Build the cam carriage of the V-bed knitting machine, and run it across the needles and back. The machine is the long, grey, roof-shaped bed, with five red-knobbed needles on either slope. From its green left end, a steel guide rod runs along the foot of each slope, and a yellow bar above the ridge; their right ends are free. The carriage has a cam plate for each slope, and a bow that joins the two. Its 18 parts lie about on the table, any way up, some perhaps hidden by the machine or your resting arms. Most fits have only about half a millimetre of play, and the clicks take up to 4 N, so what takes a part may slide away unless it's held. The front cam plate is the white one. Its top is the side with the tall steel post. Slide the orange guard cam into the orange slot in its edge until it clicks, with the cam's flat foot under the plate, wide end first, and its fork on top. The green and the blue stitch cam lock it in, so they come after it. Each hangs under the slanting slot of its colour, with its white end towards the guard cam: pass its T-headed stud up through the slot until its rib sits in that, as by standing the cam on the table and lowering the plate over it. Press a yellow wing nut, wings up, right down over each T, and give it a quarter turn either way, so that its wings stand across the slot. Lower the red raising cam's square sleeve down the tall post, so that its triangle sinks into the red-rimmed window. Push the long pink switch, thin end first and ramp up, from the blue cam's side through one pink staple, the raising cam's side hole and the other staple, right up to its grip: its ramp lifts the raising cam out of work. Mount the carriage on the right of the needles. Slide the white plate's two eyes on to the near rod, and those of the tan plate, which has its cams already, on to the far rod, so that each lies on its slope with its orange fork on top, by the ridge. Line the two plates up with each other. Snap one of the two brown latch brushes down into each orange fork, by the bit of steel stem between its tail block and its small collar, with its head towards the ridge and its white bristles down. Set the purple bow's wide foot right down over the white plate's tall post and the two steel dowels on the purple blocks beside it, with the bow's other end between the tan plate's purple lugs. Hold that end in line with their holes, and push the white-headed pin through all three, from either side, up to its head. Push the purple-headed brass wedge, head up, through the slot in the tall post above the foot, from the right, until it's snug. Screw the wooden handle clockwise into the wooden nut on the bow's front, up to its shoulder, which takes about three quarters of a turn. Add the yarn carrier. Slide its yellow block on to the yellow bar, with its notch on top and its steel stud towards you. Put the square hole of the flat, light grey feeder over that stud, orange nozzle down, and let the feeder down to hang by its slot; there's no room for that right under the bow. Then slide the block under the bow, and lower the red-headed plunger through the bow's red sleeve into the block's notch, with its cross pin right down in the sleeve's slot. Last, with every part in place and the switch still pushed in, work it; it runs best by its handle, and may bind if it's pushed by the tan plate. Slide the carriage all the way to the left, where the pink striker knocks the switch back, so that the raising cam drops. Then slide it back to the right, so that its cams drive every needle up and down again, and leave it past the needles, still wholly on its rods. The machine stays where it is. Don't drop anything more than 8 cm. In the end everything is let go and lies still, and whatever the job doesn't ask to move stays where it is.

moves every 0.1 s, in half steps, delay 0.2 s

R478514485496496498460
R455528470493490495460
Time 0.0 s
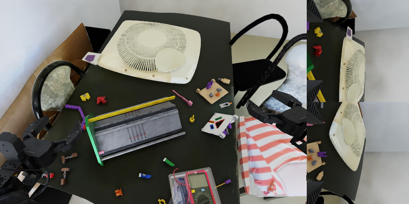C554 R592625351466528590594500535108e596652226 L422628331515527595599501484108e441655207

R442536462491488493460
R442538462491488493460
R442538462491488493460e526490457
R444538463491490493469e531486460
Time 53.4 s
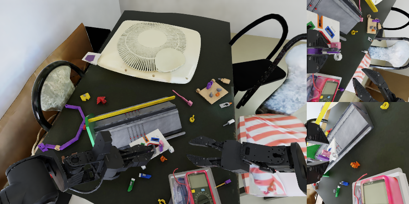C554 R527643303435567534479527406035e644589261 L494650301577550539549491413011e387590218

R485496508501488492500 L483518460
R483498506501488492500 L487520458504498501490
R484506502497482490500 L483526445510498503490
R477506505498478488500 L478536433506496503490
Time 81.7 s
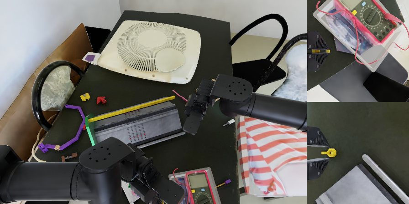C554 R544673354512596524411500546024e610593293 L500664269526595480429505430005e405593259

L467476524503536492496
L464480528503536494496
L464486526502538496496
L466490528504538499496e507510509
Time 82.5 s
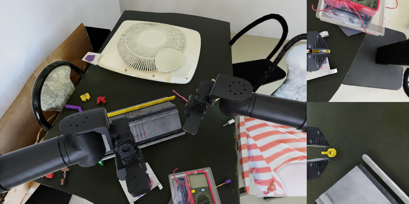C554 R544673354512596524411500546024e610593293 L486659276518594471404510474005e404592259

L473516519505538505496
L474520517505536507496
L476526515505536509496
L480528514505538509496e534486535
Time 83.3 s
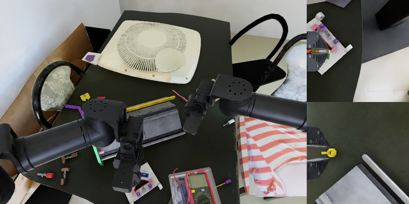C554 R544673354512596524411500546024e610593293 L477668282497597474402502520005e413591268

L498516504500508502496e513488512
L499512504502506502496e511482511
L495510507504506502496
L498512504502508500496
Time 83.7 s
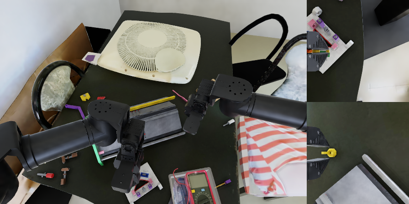C554 R544673354512596524411500546024e610593293 L476671283494597475403500524005e415591270

L498512504500508500496
L500508502
hold
L504498501e503488504
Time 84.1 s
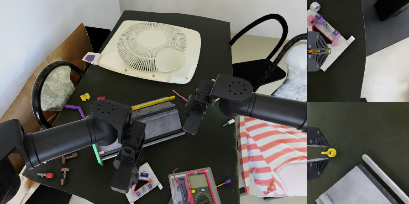C554 R544673354512596524411500546024e610593293 L475673283493597475404500527005e416590271

L504498501e503488504
L502496502
hold
L504498502
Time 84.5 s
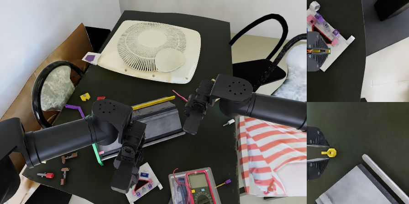C554 R544673354512596524411500546024e610593293 L475674283493597475404500527005e416589271

L504498502
L504498502
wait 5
L500500500
L500502500502500500496
L498508500
L500512498
L498516498
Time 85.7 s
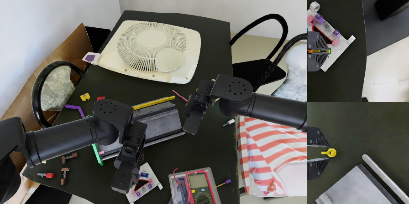C554 R544673354512596524411500546024e610593293 L475674283493597476404500529005e416590271

L498516498
L498516498
L500514498
L500510498
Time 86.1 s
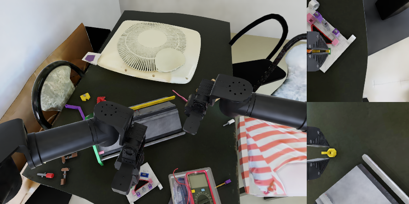C554 R544673354512596524411500546024e610593293 L475677283493597476404500528005e417591271

L500504498
hold
hold
L500502500500482500496
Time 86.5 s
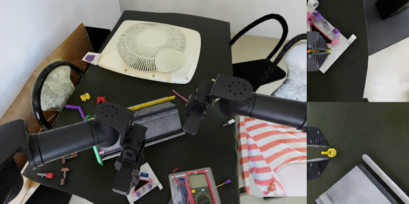C554 R544673354512596524411500546024e610593293 L475678283493597476403500526005e415591270

L500500500502466500496
L500500498502460498496
L500500498500460498496
L500500498500458500496
L500500498500458500496
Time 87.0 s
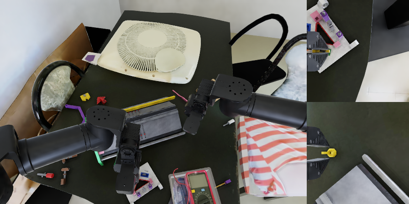C554 R544673354512596524411500546024e610593293 L475678283499597476400500503005e411591266

L501500496500460500496
L499500496500460500496
L501500496500460500496e472514464
L500500498498460500496e474516464
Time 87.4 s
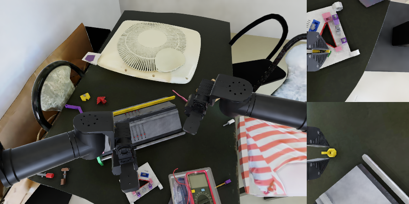C554 R544673354512596524411500546024e610593293 L475678283507597478405500470005e405592259

L501500496498460498496
L501500496500460498496
L501500496500460500496
L501500496500460500496
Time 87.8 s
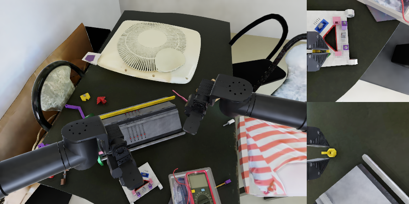C554 R544673354512596524411500546024e610593293 L475678283513597480415500447005e401593254

L501500496500460500496
L501500496500460500496
L501500496498460500496
L499500496498460500496
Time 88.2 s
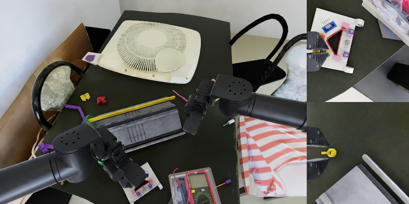C554 R544673354512596524411500546024e610593293 L476678284518597485434500424005e397593248

L498500498500460500496
L500500498500460500496
L500500498500460500496
L498500498500462500496e494516481
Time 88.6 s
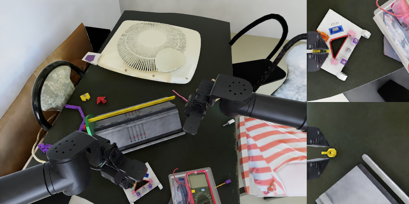C554 R544673354512596524411500546024e610593293 L476678284522597491463500407005e395594244

L499500496500478500496e498516488
L501500496498494500496
hold
hold
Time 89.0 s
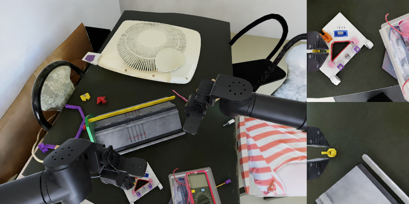C554 R544673354512596524411500546024e610593293 L476678284523597494475500403005e394596242

hold
hold
L500500500500500500514
L502500500500500500514
L500500500500500500512
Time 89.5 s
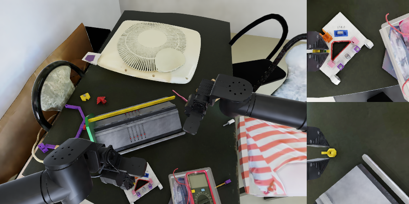C554 R544673354512596524411500546024e610593293 L476678284523597494475500403010e394596242

L500500500500500500505
hold
hold
hold
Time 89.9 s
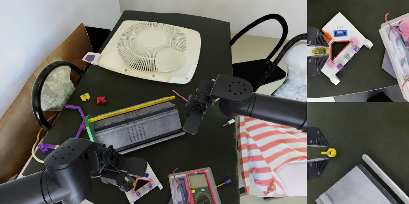C554 R544673354512596524411500546024e610593293 L476678284523597494475500403017e395596242

hold
R499510504
R501520506
R503524504
R504522501
R502518500
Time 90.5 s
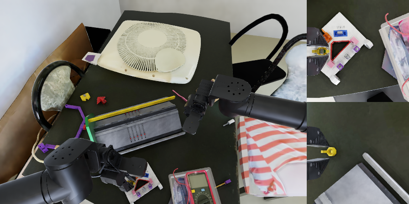C554 R544676355512596524411499546024e609594293 L476678284523597494475500403017e395596242

R504516501
R504516502
R504516502
R502516502
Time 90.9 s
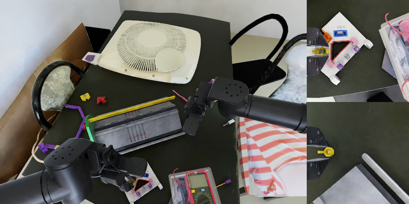C554 R544678356512596524411499546024e609595293 L476678284523597494475500403017e395596242

R502510500
R502506498
hold
hold
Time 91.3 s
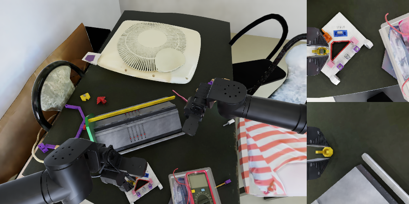C554 R544680356512596524411500546024e608595293 L476678284523597494475500403017e395596242

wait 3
R502500500500502500476
R502502500500502500476
R502500500502500500483
R502500500500500500496
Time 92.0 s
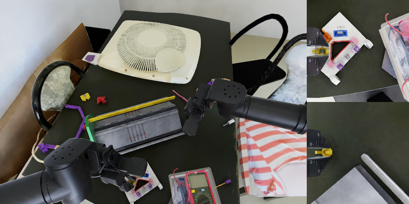C554 R544681356512596524411499546005e609595293 L476678284523597494475500403017e395596242

hold
R502500500500502500496
hold
hold
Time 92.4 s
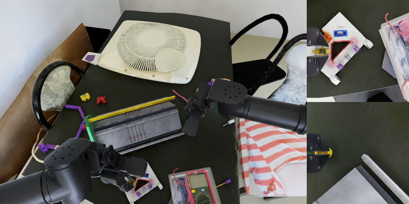C554 R545681356512596524411499546005e609595293 L476678284523597494475500403017e395596242

hold
hold
R500482500 L496480501
R500462500 L492462503
R485438490500490502495 L491452507
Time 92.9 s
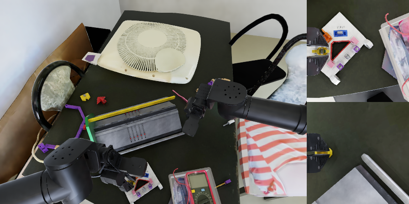C554 R545679355512596523411500546005e609594293 L475675283523597493475499403017e394595242

R472428478502482502495 L493454505
R467442474502472500495 L495442509
R469460474502468500495 L494430515
R480474481500476500495 L496444518
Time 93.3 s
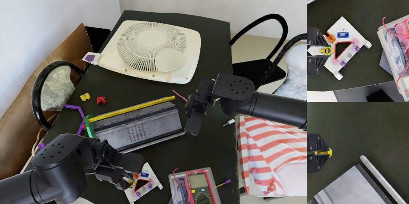C554 R541669351509596525407500535005e611591293 L474667284523597493475499403017e393592241

R480480481500478502495 L493446523504494501533
R476480479500476502495 L489440527504488502533
R475480477500474500495 L487432537508488503526
R473480474502474500495 L489436543510486501510
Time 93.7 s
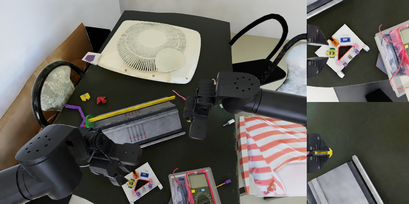C554 R537665346505597526402500518005e612588293 L472655288522597495479500402041e393588241

R469480472502472500495 L486440549510480501500e505492511
R470482470500472500495 L484444550510478503500e506494515
R468484470500474500495 L483452552510480501500
R464486467500472502495 L481456558510480501500
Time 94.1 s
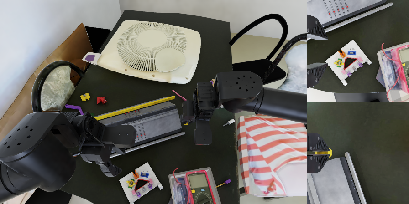C554 R531662340500596527400500498005e611586293 L468642298520598505494506400050e394584243

R464488465500472502495 L478456560508478503500
R466490467500474500495 L478462564508480503500
R464490465502472500495 L475470567510480503500
R464490465502472500495 L474476565508478503500
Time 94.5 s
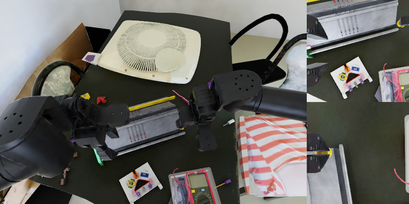C554 R525660333494596526402500479005e609585294 L463634310517598514509512401050e396582247

R464492463500472500495 L476482565508480503500
R462494463500472500495 L475486567508480503500
R464494463500472500495 L473488567508478501500
R464496463500472500495 L473494569508478501500
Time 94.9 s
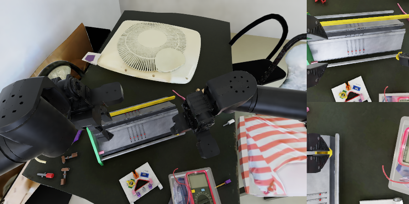C554 R519659327490596524407500463005e606584296 L458631322513597520521517404050e398581251

R464498463500474500495e477510507 L473500571508480503500
R464498463500474500495e475510507 L475502569508480503500
R462500463500472502495 L473510567508480503500
R462502465500472502495 L473516567508480503500
